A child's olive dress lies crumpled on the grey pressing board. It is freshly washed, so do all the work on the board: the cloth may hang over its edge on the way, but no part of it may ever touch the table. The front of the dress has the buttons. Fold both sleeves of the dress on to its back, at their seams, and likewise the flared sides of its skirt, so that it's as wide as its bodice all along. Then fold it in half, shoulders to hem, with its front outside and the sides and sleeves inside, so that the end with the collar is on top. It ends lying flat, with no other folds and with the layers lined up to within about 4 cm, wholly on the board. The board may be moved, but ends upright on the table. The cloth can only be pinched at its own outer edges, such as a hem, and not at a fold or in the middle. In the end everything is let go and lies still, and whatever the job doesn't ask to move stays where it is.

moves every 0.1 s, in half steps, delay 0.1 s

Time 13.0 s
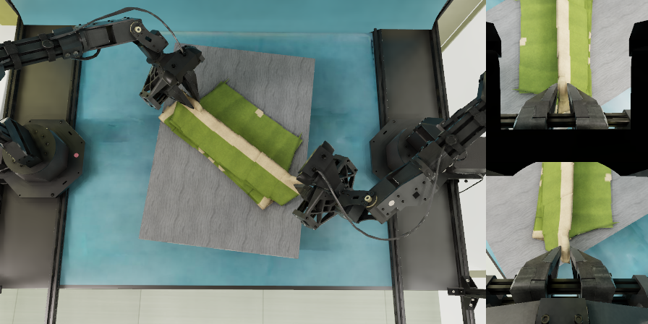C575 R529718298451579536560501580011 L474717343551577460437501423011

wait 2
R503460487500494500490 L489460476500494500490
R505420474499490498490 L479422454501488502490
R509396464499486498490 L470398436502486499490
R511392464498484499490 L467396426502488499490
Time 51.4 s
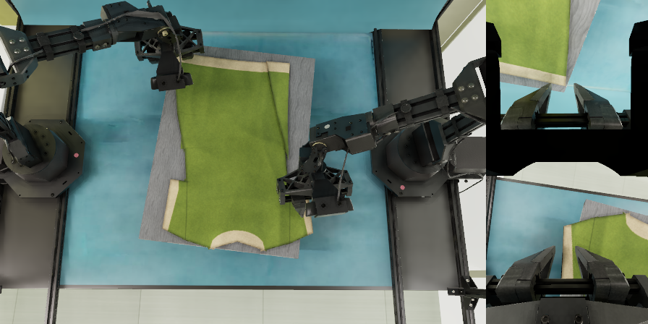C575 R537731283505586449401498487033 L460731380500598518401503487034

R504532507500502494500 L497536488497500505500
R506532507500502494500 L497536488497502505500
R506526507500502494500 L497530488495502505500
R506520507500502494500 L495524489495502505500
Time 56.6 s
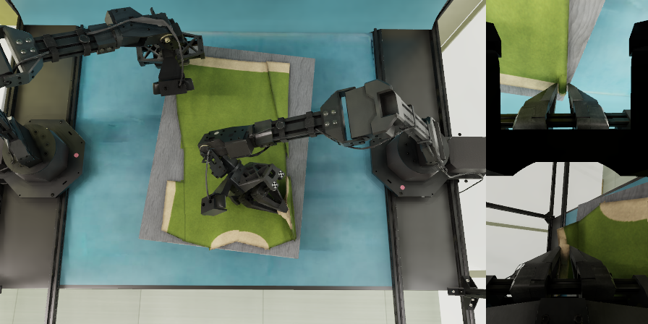C575 R522725284573539443449586493012 L459736379499598518401501487012

R496490501 L501504498
R498490499 L499504496
R500492500 L499506496
R502492499 L501504498
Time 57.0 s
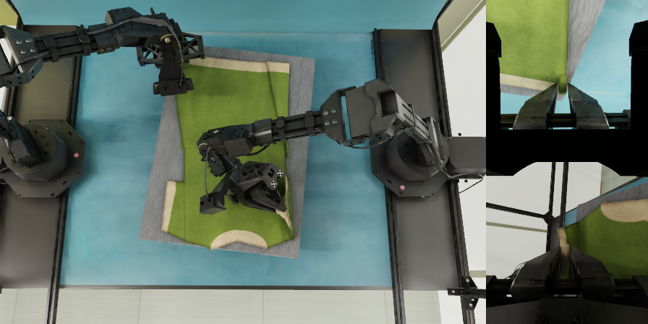C575 R521725284572539443448585494012 L459736379499598518401501487012

R502494499 L501504498
R502494499 L499506496
R502494499 L499506496
R502496499 L501504498
L501504498
L499506496
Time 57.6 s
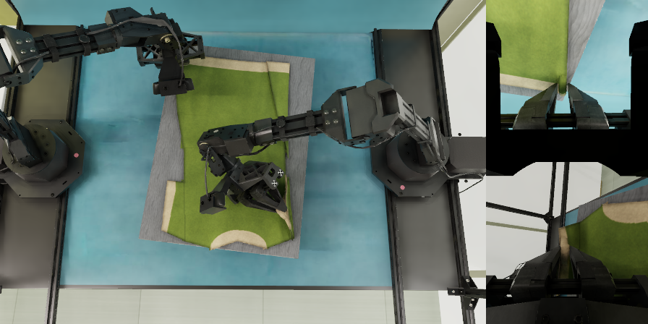C575 R521724284572539443448585493012 L459736379499598518401501487012

L499506496
L501504498
L501504498
L499506496
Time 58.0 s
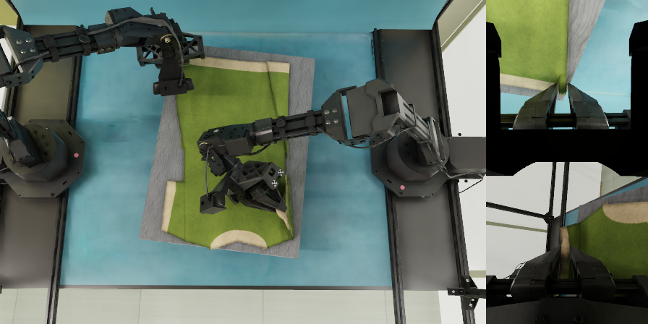C575 R521724284572539443448585493012 L459736379499598518401501487012

L499506496
R498504501 L505474496507502509507
R494508500500502500500 L509444495515504517500
R492510500 L512434497517506518500
R492514500502504499500 L528434503519508522500
R490520501 L537438506516508529500
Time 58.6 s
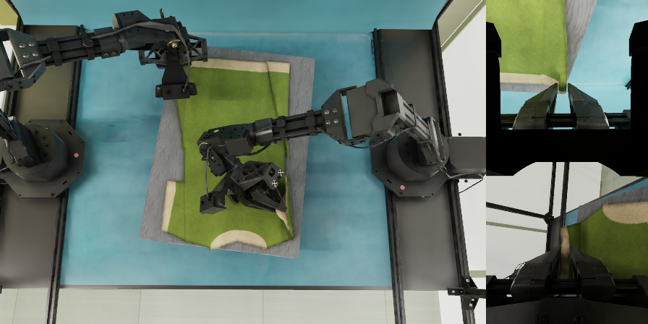C575 R521724284571540442447585493012 L460729377487596525401489491012

R490516501502502499514 L545448506514510536500
R490514501501502498510 L551454504512510536500
R486510502501502502517 L551464504509510539500
R480504502502502506511 L551470504507508540500
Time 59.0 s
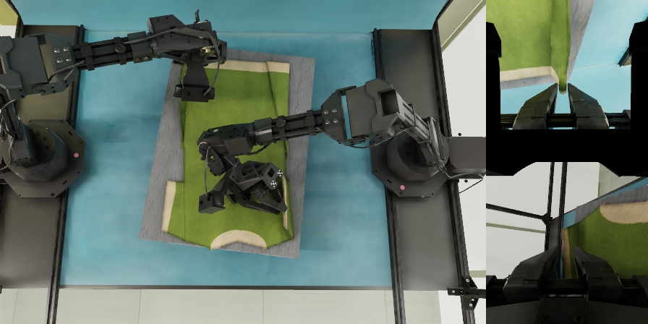C575 R520724284570541442446584494027 L468723377466588532406466496012

R476496505502502516507 L547480504505506540500
R472490504501500525500 L543484505504506538500
R478472502502500537500 L537494504504506538500
R484454502502500543500 L534500503504504538500
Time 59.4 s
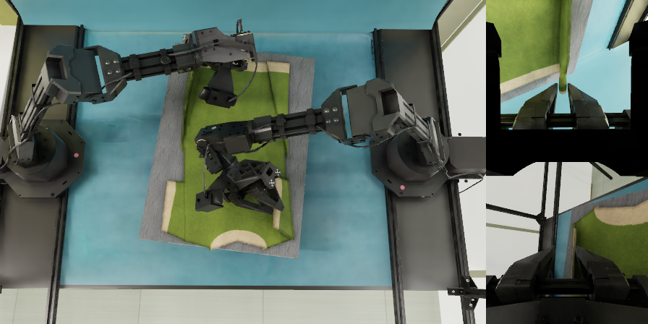C575 R517722284565549442436577493033 L476724377445576535419442500012

R506464500503506547500 L522492504504502522514
R527486499504510545500 L511482503504500507510
R537500498506512542500 L507472504504500491517
R541504497505512540500 L507470504502498485512
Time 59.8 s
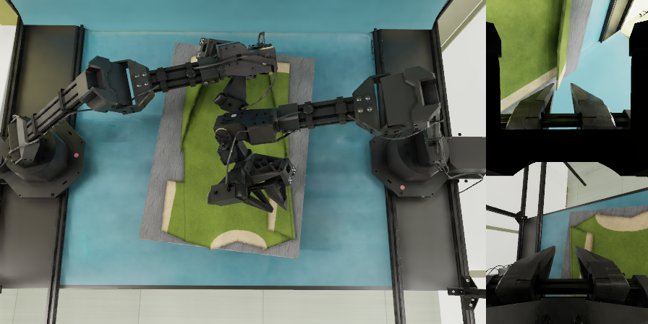C575 R519717284548564440419558496033 L479727376438569537426433500025

R540506493503514541500 L509458504501498473507
R537506492503514541500 L509442504500498465500
R536508488505518534500 L507428504502498456500
R536508486507524525500 L502424508501498452500
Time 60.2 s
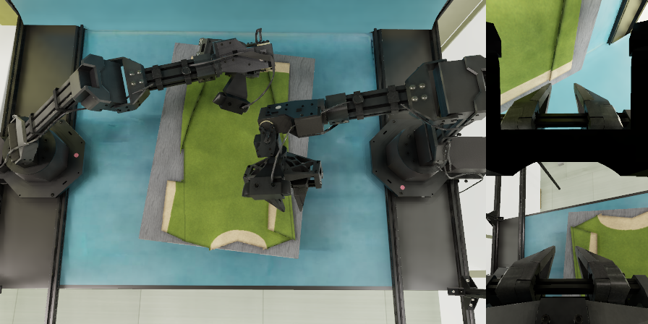C575 R526716284524574438406534505033 L481725375447577536418443501034

R536508480508530514500 L471436500497498451500
R535508476508536508500 L439448490493496452500
R524510481505526503500 L445460490494496464500
R524512481504526501500 L447468480493496467500
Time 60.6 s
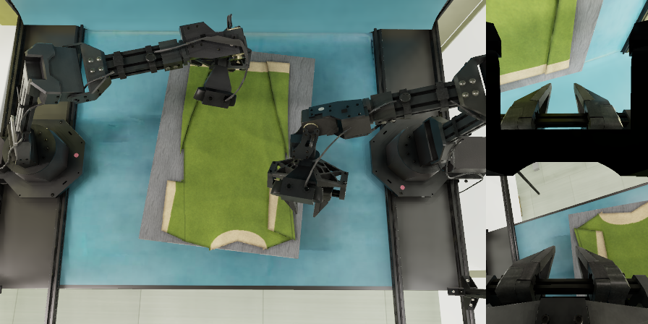C575 R533715281502579439405522524033 L476718373469589533406467502034

R527512478506534500500 L444476464490496463500
R521512480506526500500 L459474472493498469500
R517514479506522500500 L466478462488498478500
R514514482506524498500 L467484447480496487500
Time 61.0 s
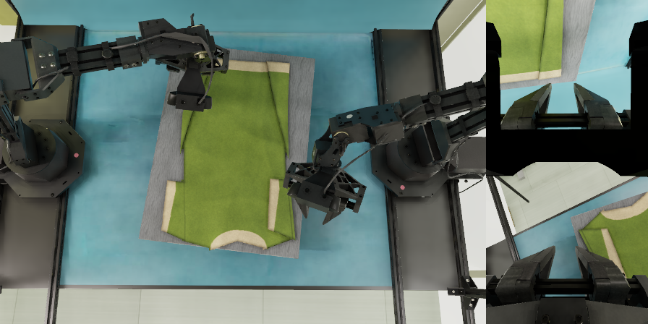C575 R538715278491580441411519540033 L469717366483595526402481504034

R514514482506526500500 L467484432476496488500
R509514481506526500500 L473484425476498490500
R505514480507526502500 L476488422477498492500
R503514481507526502500 L479490419479500491500
